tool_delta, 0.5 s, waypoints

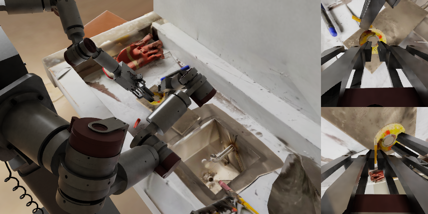R 14 905 868, -21 79 57, -98 -15 -14, 5. L -47 919 846, 61 79 4, 2 3 -100, 13. Camera 957, 0 76 65, 100 0 0

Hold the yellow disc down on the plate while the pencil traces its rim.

R510507494500501499495 L498500501500498499498
